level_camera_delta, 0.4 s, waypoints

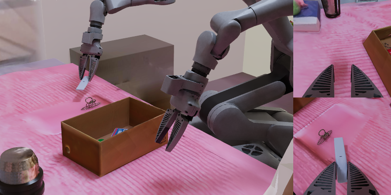R -286 751 2051, -18 88 -44, -96 -6 27, 34. L 55 682 1275, -43 87 -23, -48 0 88, 53. Camera 833, 0 38 92, 100 0 0

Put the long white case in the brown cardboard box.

R499495500499500500466 L500500500500500500501
